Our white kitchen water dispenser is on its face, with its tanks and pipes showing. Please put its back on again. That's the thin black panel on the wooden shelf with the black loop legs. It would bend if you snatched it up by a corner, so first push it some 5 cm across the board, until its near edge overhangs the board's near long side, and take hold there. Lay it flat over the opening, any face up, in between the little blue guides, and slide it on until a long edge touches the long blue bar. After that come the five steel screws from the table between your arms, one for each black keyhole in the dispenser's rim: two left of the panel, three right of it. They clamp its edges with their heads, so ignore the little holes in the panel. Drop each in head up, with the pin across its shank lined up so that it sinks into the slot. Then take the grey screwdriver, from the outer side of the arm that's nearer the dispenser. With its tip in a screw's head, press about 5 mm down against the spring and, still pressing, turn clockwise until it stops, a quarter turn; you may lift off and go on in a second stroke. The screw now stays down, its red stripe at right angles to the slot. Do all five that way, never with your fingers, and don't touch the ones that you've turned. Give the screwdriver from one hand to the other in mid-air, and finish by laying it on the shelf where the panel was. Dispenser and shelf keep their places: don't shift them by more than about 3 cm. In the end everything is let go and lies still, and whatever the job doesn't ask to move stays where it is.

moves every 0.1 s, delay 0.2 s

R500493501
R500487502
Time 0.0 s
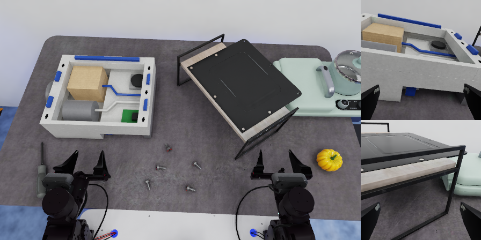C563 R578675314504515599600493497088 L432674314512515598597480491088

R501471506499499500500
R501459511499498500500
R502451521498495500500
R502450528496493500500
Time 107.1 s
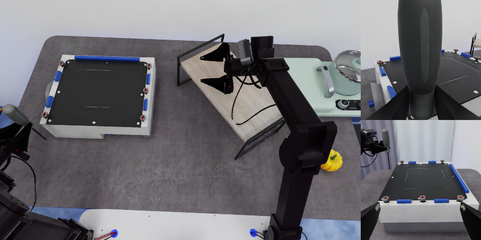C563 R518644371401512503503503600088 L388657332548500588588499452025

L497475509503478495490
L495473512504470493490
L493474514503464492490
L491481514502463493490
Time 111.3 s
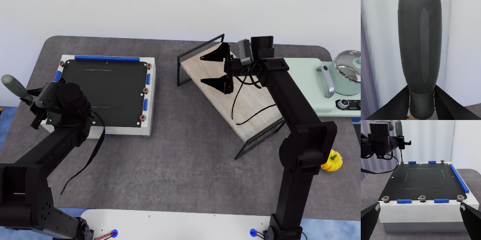C563 R518644371401512503503503600088 L384648349404500528528501596025

L500503501
L500503501
L500503501
L500502501
L500502501
L501502502499509500490
L501502502499517500490
L501502504499523500490
L501502504499524500490
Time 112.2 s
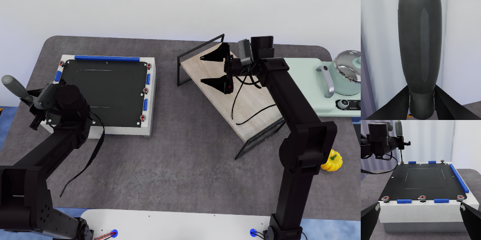C563 R518644371401512503503503600088 L384648348407500537537500593025

L502502504499524501490
L502502504499524501490
L502502504498524501490
L502502504498524500490
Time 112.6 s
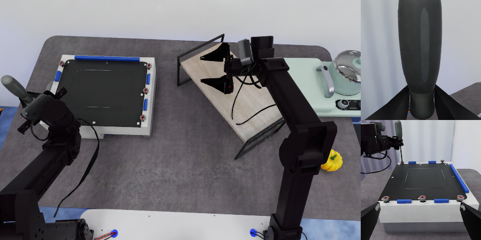C563 R518644371401512503503503600088 L384648349422499563563499578025

L503503503498524500490
L503503503498524500490
L503503503498524500490
L503503502499523500490
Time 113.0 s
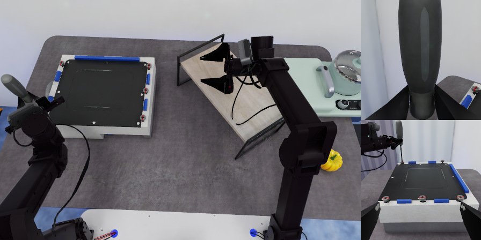C563 R518644371401512503503503600088 L385648350444500583583500556025

L504503501499523500490
L504503501499523500490
L503504501498524500490
L503504501498524500490
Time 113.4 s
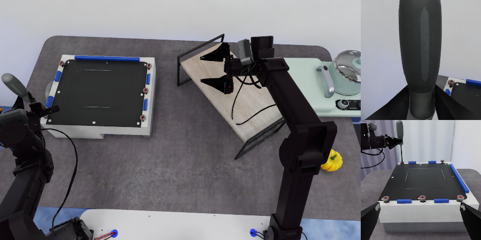C563 R518644371401512503503503600088 L385648351471499596596500529025

L503503500499523500490
L503504500499523500490
L503504500499522499490
L502504499498522499490
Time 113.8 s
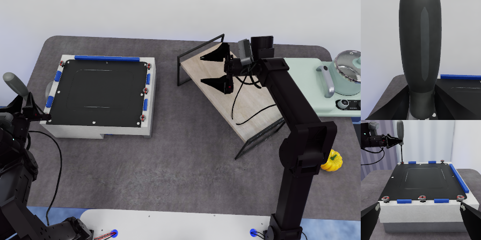C563 R518644371401512503503503600088 L386648351502499600600500498025

L502504499498522499490
L501504499498522499490
L501504499499522499490
L501503499499522499490
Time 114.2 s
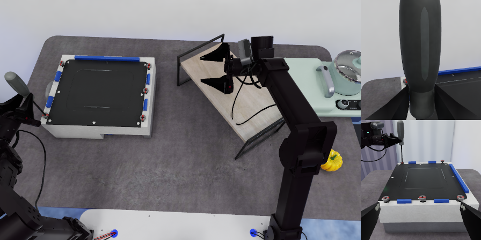C563 R518644371401512503503503600088 L388648352532499595595500468025

L500503499499513499490
L499503499499504499490
L498503500
L498503500
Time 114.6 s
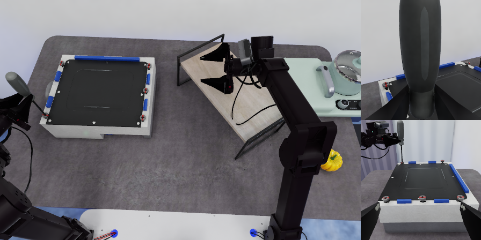C563 R518644371401512503503503600088 L388648351550499587587500450025

L500500500500500500490
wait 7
L500499500
L500497500
L500493500
L500489500
L500484501
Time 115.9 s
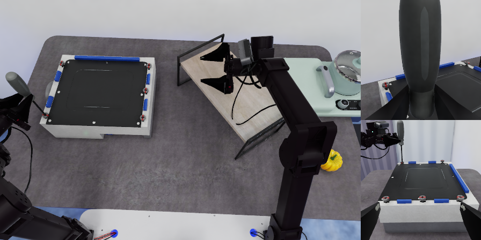C563 R518644371401512503503503600088 L388648351550500587587499450025

L501480501501499501490
L501476509503492501490
L500474517504486502490
L497475529504475502490
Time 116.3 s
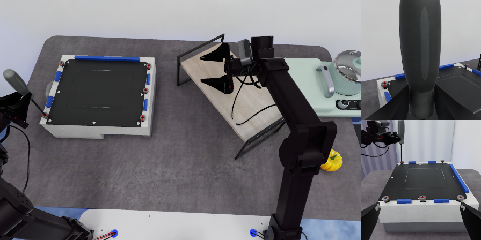C563 R518644371401512503503503600088 L389645352549501587587495452025

L494478536504468501490
L493481540504463501490
L490482540504461501490
L490482540504460502490
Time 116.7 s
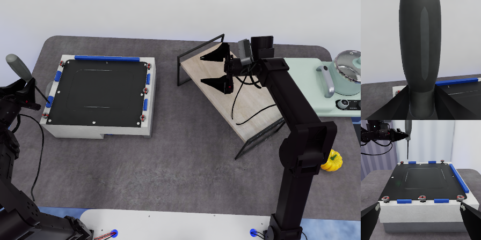C563 R518644371401512503503503600088 L390642365518502598598493482025

L489480539504459503490
L489481538504458503490
L488482537504458503490
L489482536504458503490
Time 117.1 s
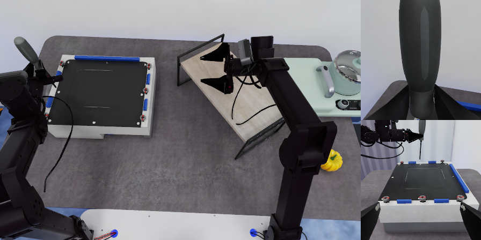C563 R518644371401512503503503600088 L390643382472505596596495529025

L489483535503458503490
L491486530503460503490
L492490526502463503490
L493494519502469502490
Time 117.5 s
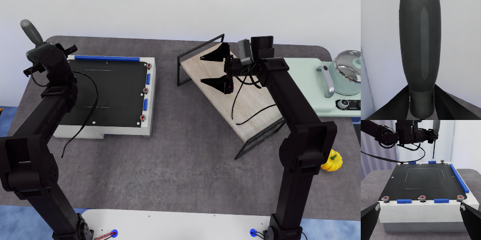C563 R518644371401512503503503600088 L388642398431504572572501570025

L494496514502475502490
L495494507503482501490
L496493502503488501490
L497491498504493501490
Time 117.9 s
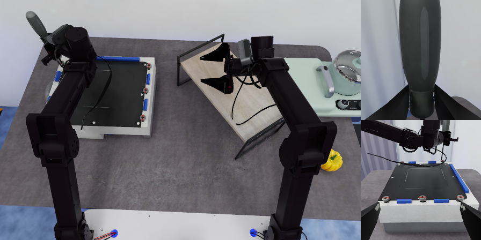C563 R518644371401512503503503600088 L387645407412503548548505588025

L498490497504496500490
L499489497505497500490
L499490497505498500490
L499489497505498500490
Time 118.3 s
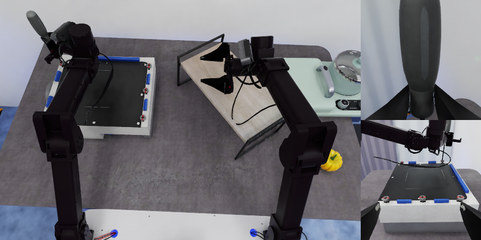C563 R518644371401512503503503600088 L387645407410503544544506590025

L499489497505498500490
L499491497504498500490
L499493498503499500490
L500496499
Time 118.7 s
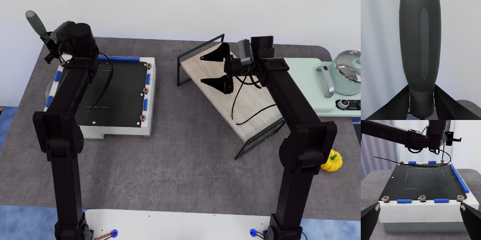C563 R518644371401512503503503600088 L386644406410502543543504590025

L500497500
L500497500
hold
hold
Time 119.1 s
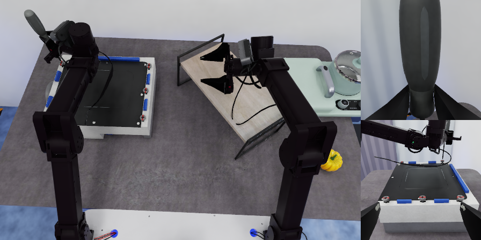C563 R518644371401512503503503600088 L386643406409501542542503591025

hold
L501501499501500501490
L501503498501500503490
L501506498501500503490
L501506498501500503490
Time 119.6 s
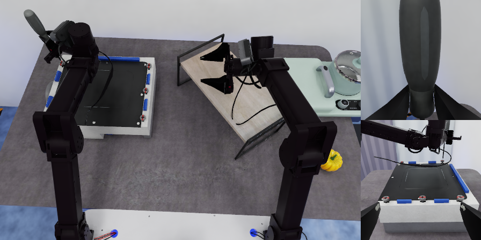C563 R518644371401512503503503600088 L387644406409500542542502591025

L501505499
L501506499
L501507500
L500507500
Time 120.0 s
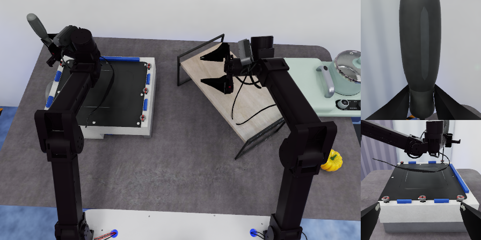C563 R518644371401512503503503600088 L387646405409497542542501591025

L500507501
L500509501
L500509501
L501509501
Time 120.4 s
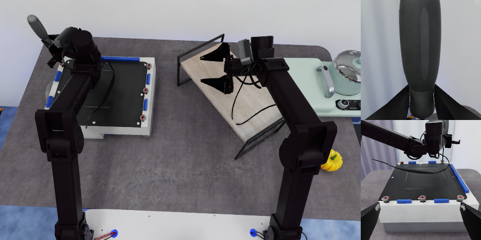C563 R518644371401512503503503600088 L387646405409496542542500591025

L500508501
L500508502
L500508502497500500490
L500508502497500500490
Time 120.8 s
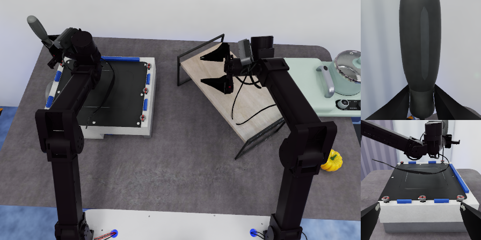C563 R518644371401512503503503600088 L387646405409496542542499591025

L500507501
L500506501
L500504501
L500503501
L500502500
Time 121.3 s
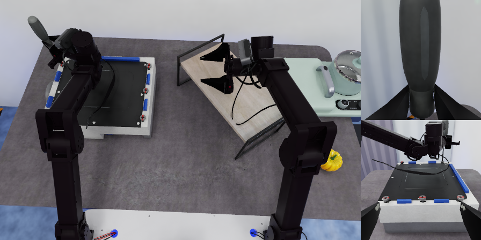C563 R518644371401512503503503600088 L387648405409497542542501591025

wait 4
L500503500
L500505500
L500505500
L501504501
L501504502499509500490
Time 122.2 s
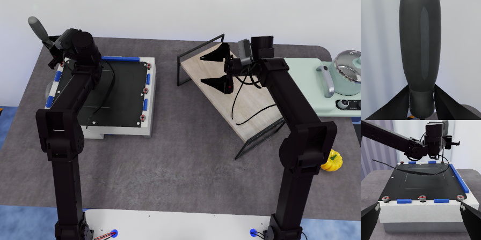C563 R518644371401512503503503600088 L387648405409496541541500591025

L501504502499518500490
L501504503498523500490
L501505504499524500490
L502505504499524500490
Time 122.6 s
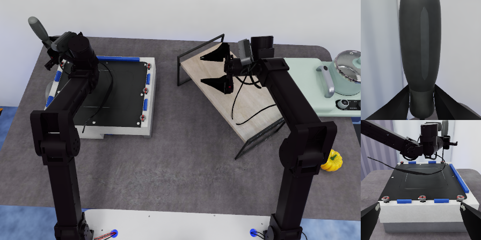C563 R518644371401512503503503600088 L387648405418496557557500582025

L502505503499523500490
L501505503498524500490
L501505503498524500490
L501505503498524500490
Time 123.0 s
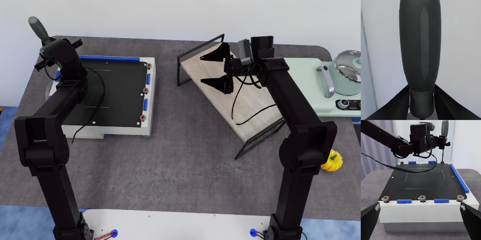C563 R518644371401512503503503600088 L387648406438496578578500562025

L502506502498524500490
L502506502499524500490
L502506501499524500490
L502506501498524500490
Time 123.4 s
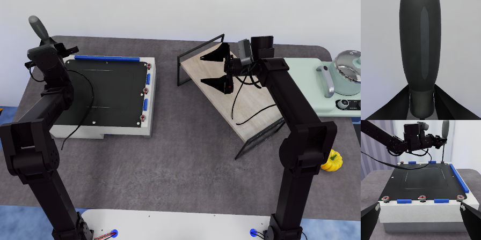C563 R518644371401512503503503600088 L388648407464496593593500536025

L502507501497524500490
L503507500497524499490
L503507500498523499490
L503508500498523499490
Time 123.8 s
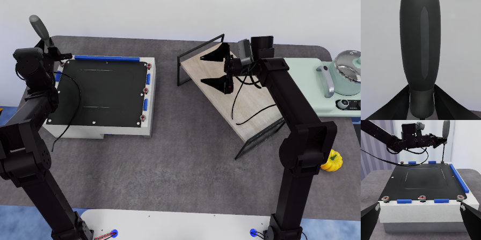C563 R518644371401512503503503600088 L388648407494496600600500506025

L502508500498524500490
L503508500497524500490
L503508499497523499490
L502508499497523499490
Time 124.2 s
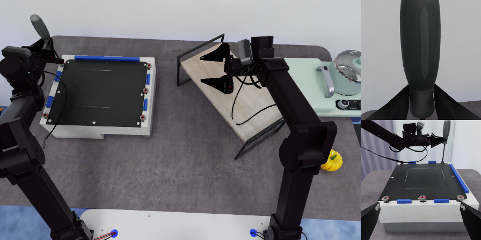C563 R518644371401512503503503600088 L389648408524495597597500476025

L502509498497523499490
L501509498497523499490
L501509498497523499490
L500509499498514499490
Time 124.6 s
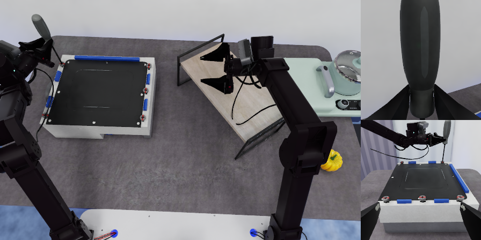C563 R518644371401512503503503600088 L390648407551495586586500449025

L499509499498505499490
L498508499
L498508500
L500500500500500500490
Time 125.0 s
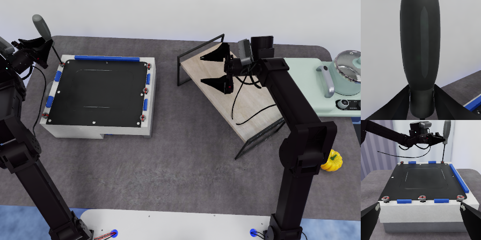C563 R518644371401512503503503600088 L391648407561495579579500439025

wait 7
L500499500
L500498500
L500494500
L500490500
L501486500
L502481499
L509477498503497501490
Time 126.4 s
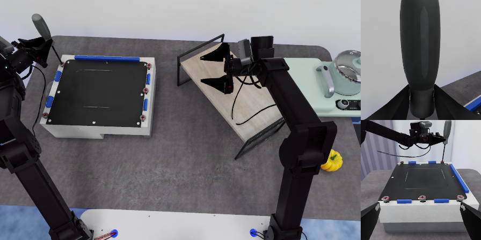C563 R518644371401512503503503600088 L390647408560496580580497440025

L516473497504494501490
L533470496506489501490
L546469496507486500490
L558469497509479501490
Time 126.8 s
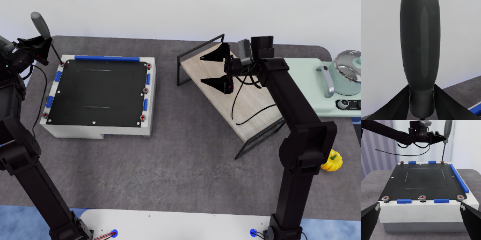C563 R518644371401512503503503600088 L393646407553498585585493447025

L559468497511473501490
L557468496511470502490
L556468496510469502490
L555470495508469502490
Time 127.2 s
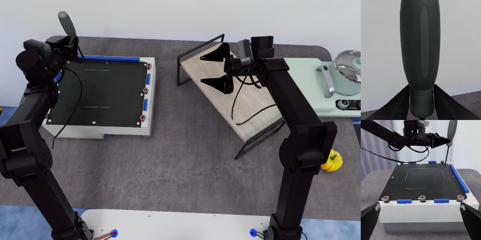C563 R518644371401512503503503600088 L419645407528498596596494472025

L554471494508468501490
L553475493506468501490
L553476492505468500490
L551481492503469500490
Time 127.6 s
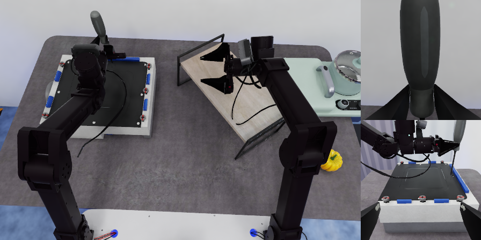C563 R518644371401512503503503600088 L443643406492497600600499508025

L550486492502469500490
L541489492501473500490
L533492492501477499490
L518490494502483498490
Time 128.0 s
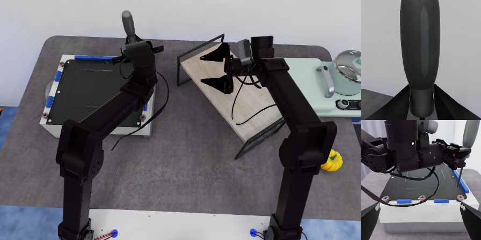C563 R518644371401512503503503600088 L466644405459498591591504541025

L509489494503488498490
L502488496503494498490
L499486497504497498490
L498485497504499498490
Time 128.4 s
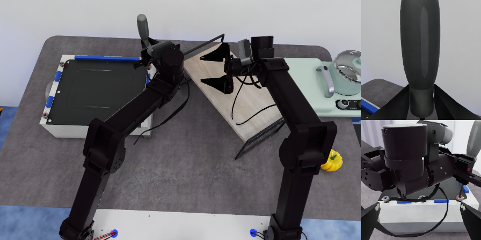C563 R518644371401512503503503600088 L472646404445499584584506554025

L499485497505499497490
L499485497505499497490
L499485497505499497490
L499486498504500498490
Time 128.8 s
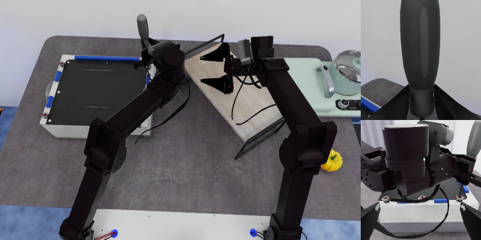C563 R518644371401512503503503600088 L472645404445499583583506555025

L499489498503500498490
L499492499
L500494499
L500497499
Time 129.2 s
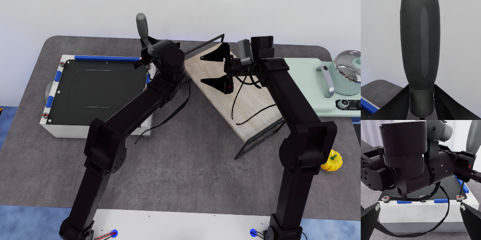C563 R518644371401512503503503600088 L472643404445497583583503556025

hold
hold
hold
hold
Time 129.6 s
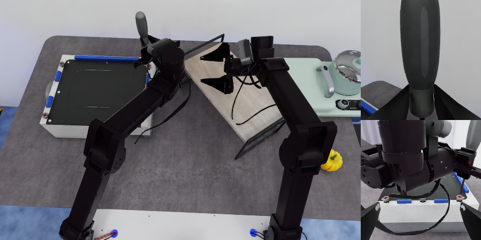C563 R518644371401512503503503600088 L472642404444497583583502556025

hold
L500502500
L500504499501500501490
L500507499
L501508499502500502490
L501505500
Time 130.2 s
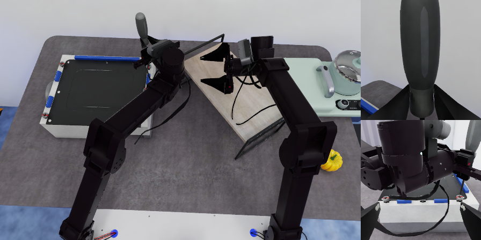C563 R518644371401512503503503600088 L472643403444496583583502556025

L501506500
L500510501
L501513502
L501510502
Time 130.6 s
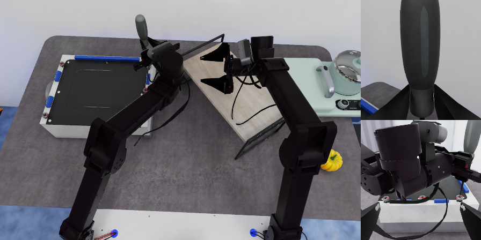C563 R518644371401512503503503600088 L471644403444494583583501556025

L501511502
L500511501
L501510501
L501509502
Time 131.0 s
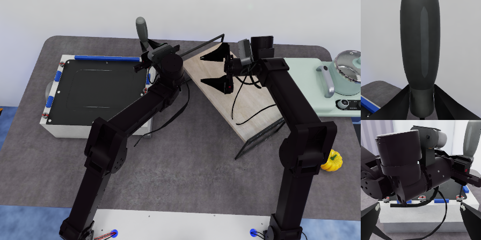C563 R518644371401512503503503600088 L471646403444494583583500556025

L501508502
L501508502
L501509502
L501508502
L501508502
L501506501
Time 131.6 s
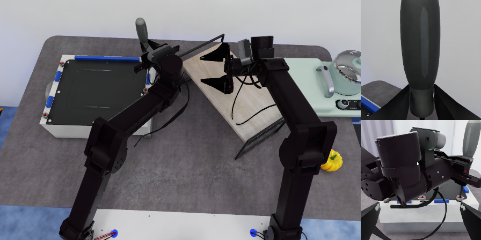C563 R518644371401512503503503600088 L471646403444494583583500556025

L500504501
L500503501
L500503500
L500502500
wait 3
L500503500
L500505500
L500505500
L500505500
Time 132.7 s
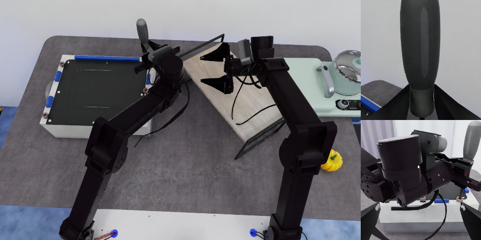C563 R518644371401512503503503600088 L472647403444494583583501556025

L500505501499509500490
L501505501499517500490
L501506502499522500490
L502505502499523500490
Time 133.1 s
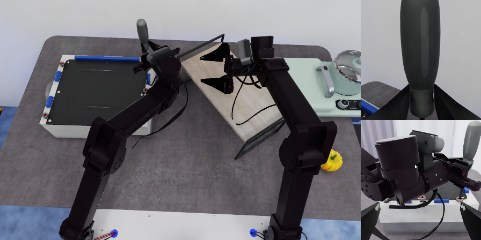C563 R518644371401512503503503600088 L472647403454493588588501547025

L502505502499523500490
L502506502498523500490
L502506502498523500490
L502506502498523500490
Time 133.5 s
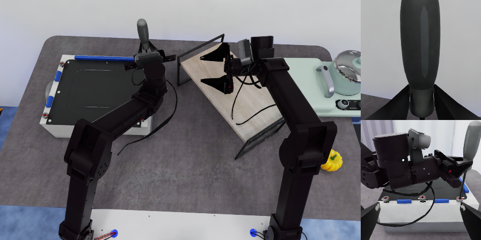C563 R518644371401512503503503600088 L472647403481493598598501519025

L502506501498523500490
L502506501498524500490
L502507501498524500490
L502507500498524501490
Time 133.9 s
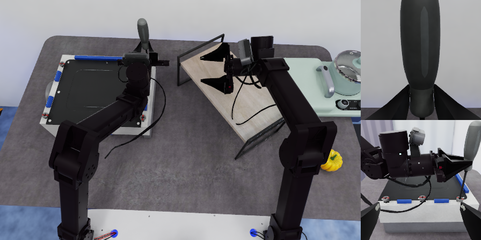C563 R518644371401512503503503600088 L473647404510493599599500490025

L503507500498523501490
L503507499498523500490
L502507499497523500490
L502507499497524500490
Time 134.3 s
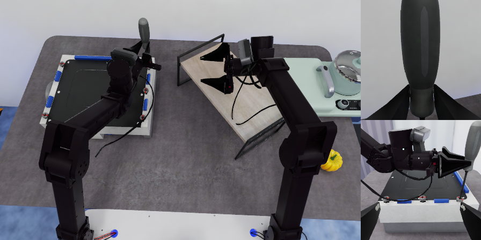C563 R518644371401512503503503600088 L474647404539493592592500461025

L502508499497524500490
L502508499497524500490
L502508499497523501490
L502508499497523501490
